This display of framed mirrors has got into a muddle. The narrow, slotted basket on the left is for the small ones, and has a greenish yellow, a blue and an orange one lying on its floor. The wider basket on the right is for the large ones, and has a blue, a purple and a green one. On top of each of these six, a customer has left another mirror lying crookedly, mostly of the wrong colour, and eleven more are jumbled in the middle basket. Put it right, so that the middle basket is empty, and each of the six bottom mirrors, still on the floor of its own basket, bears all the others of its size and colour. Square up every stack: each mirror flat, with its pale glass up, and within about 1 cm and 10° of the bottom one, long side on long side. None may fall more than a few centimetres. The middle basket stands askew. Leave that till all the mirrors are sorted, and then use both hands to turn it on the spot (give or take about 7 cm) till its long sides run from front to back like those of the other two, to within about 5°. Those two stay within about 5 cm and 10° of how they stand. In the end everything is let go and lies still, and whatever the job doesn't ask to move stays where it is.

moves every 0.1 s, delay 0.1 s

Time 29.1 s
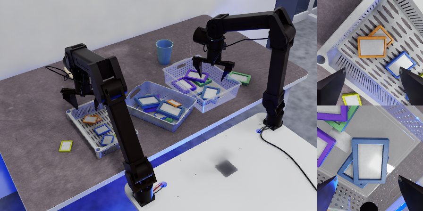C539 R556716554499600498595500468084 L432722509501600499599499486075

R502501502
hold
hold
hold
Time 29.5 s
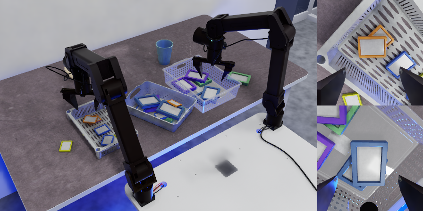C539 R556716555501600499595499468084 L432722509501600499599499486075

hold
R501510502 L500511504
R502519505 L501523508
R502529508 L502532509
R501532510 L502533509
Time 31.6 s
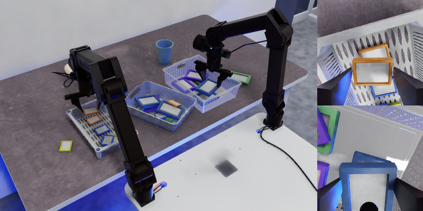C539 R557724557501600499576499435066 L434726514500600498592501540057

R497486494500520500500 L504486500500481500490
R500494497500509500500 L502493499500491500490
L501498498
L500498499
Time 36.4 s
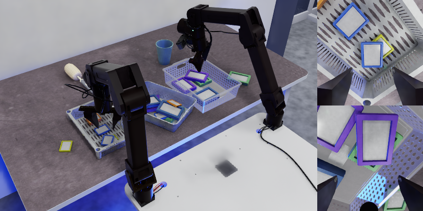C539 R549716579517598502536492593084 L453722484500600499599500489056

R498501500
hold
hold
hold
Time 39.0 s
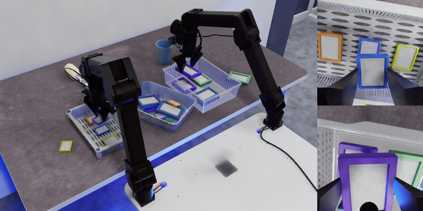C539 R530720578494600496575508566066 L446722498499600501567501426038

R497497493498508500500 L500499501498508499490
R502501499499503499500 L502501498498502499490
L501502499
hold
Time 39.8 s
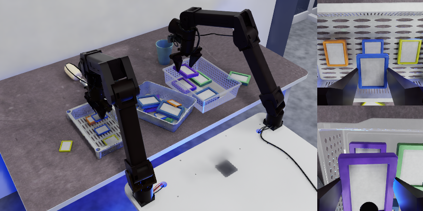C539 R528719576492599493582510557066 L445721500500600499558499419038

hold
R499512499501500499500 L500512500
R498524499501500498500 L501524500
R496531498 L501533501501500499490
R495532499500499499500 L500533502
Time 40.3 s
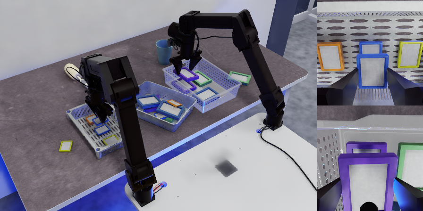C539 R529724575495600492582509557066 L446727499501600498558498419038

R496525500 L500526503
R497520500 L500519503
R498510500501500501514 L500510503502500499514
R498504500501500500511 L500505501501500499513
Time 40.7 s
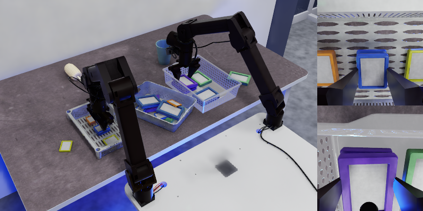C539 R528733575495600492582508557068 L446736499500600499558499419040

R499493501501500500507 L499494499501499499509
R500485501 L498486497
R502474499 L490476492500490499500
R502464498 L483470488501482500500
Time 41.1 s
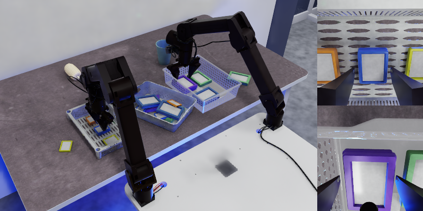C539 R527730575495600492582509557077 L444734499501600499560499420050

R493461484502492500500 L474469481500472500500
R486464469502485499500 L470470477500467499500
R476476450503476499505 L467478474500463499500
R471484442503471499505 L466485473500463500500
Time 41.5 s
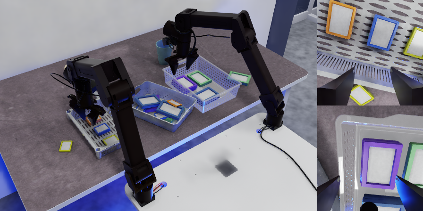C539 R523717568495600494575507566077 L434723492500600500583499444050

R469489440504468499506 L464495472500463500505
R468491441505467499500 L461501472500463500505
R470494445504470498500 L466506475500470500500
R472494447504473498500 L472506480500477500500
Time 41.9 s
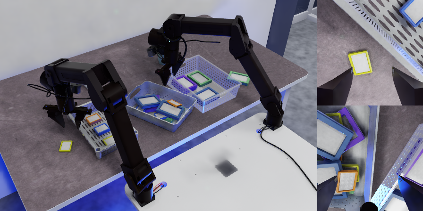C539 R510712545497600498543503590084 L420721482501600499599499486054

R480495459503480498500 L484504490500488500500
R486496469502486498500 L492502497500495501500
R494499486501494498500 L498500501
R500501496501497498500 L498499501
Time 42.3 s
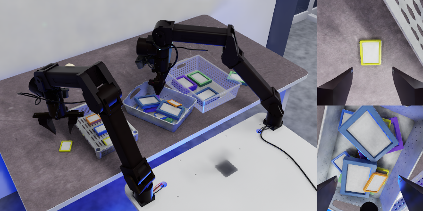C539 R502710529498600500521500598084 L415722478502600499600498501055

hold
hold
hold
hold
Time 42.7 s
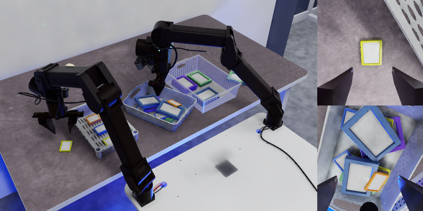C539 R502710529499600501520500598084 L415722478501600499600499501055

hold
hold
R512501507500501500500 L500514500
R523502515 L499527500
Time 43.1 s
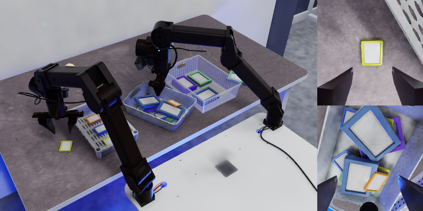C539 R503710529500600501519499598084 L415723478500600499600500501055

R538500528500503501500 L499536500
R546500534500503503500 L498538500
R554502537500503502500 L499530500
R554502538500503503500 L499523500
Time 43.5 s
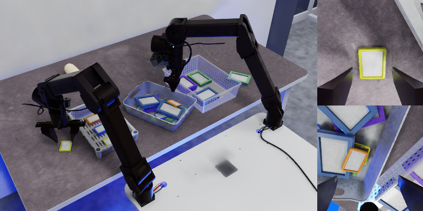C539 R520712540502600500524499597084 L415735478501600499600499501055

R555503538500503502500 L499513500501500500490
R556502538500503502500 L500509499500500499490
R556502537500503502500 L500505499500500499479
R556502536500503502500 L501503498500500499484
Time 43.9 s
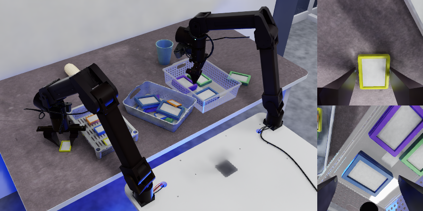C539 R543713555502600500530499595084 L415739478500600499600500501042

R556503536500503502500 L500494498500500499492
R557503536500503502500 L500487499500500499492
R557502537500502502500 L502475499500500499492
R557502536500502502500 L505466499
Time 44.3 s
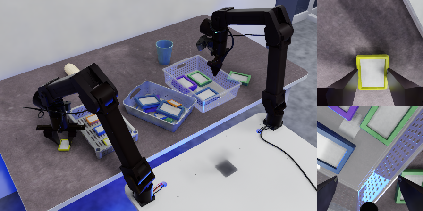C539 R567715570503600500537499593084 L414737478500600499600500501039

R554502535499501502500 L521465501500511499490
R552502533499501502500 L536469503500522499490
R540502526 L547480505499532498490
R529501519 L549491505499535498490
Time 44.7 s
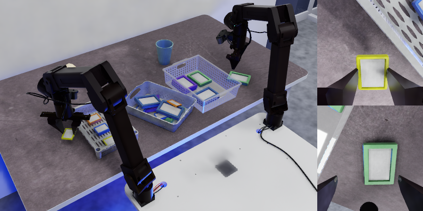C539 R589716584503600499542500591084 L422724480499600500599501485038

R511499510 L548498505499536499490
R501499503 L547499506500536499490
R495498500 L546498507500535500490
R495498499 L548499507500535500490
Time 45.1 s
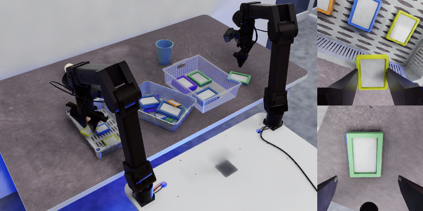C539 R595716588503600499541500591084 L440722482500600499582499443038

R496499499 L541499506500528499490
R496499499 L534499504500521499490
R497499499 L519500501500511499490
R498499499 L508500499500504499490
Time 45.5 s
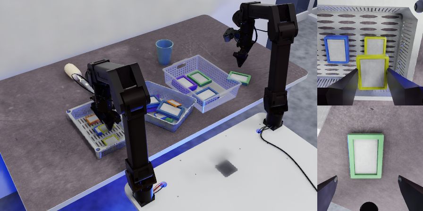C539 R594716588501600499540501592084 L454722485500600499560500420038

L502500498
L502500498
L501500498
L501500498
L501500499
L502501499
hold
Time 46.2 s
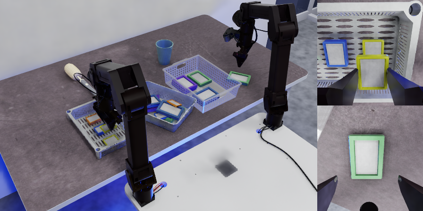C539 R594716588501600499540501592084 L455722485500600499558499419038

hold
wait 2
R502511499 L500512501
R504523498 L501524501
R505534498 L501532502
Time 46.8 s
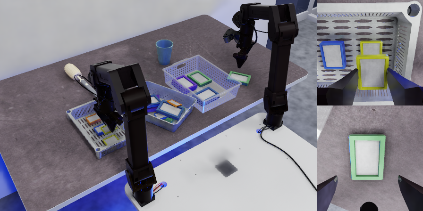C539 R594719587501600499540501592084 L456724484501600499558499419038

R506539499 L500533503
R505537500 L500526504
R504532501 L500520503
R502523503 L500511503500501501514
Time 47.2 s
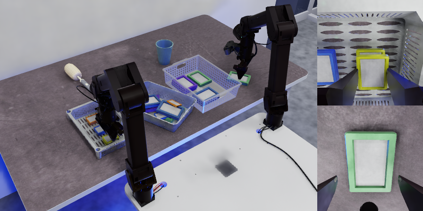C539 R596732585501600498540501592084 L456735484501600499558499419038

R501518503 L500505502500501501513
R501511502501500500491 L502495502500500501509
R501507501501500499491 L503488502
R501503501500500499480 L510480508
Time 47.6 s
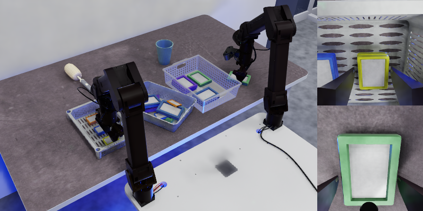C539 R596738585501600499540500592079 L456736485501600500558499418050

R501502501500500499484 L516477512499498501500
R502493501500500499491 L526475517499496501505
R502484500500500499495 L531475520499494501505
R502471500500500499495 L538472526499493502508
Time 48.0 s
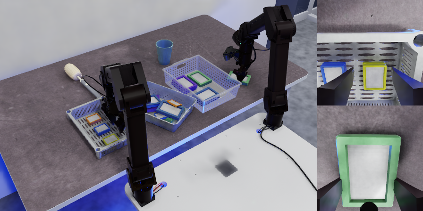C539 R596737586501600499540500592066 L464727491500600500559500419053

R502463499500500499495 L542471529499491502506
R495455497499503499505 L545473530498490503509
R488450496499507498500 L545475530498489503506
R464463493500514497500 L548484532498489503509
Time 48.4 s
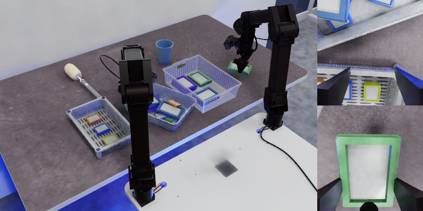C539 R594722587500600501541499591066 L481715504498600501565502424063

R446479491501521496500 L549492534499489503506
R434495490501526495500 L550502535499490503507
R434501493503529495500 L549506536499490504505
R437503494504528495500 L546508534499491504500
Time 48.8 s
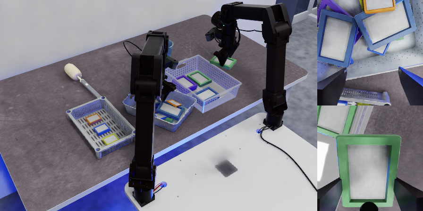C539 R572715584504600502560496580066 L501712518497600500572502430073

R440502496504526496500 L543508532500492503500
R455502498503520496500 L532507524500493503500
R468502499503515497500 L523506517499495503500
R487501501502509497500 L510505508499497503500
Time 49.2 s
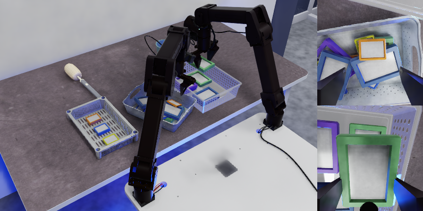C539 R549716581507600504578492562066 L517714530495600500577504436075

R498500502502505497500 L502504502499498503500
R505500503502503497500 L498503501
R504500504502501498500 L498504502
R503500504 L498504502
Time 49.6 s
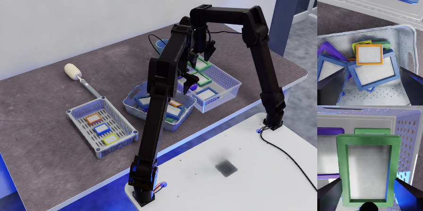C539 R546716580508600504581491558066 L519714531495600499578503437075

R503500503 L498504502
R503500503 L499503501
R502500502
hold
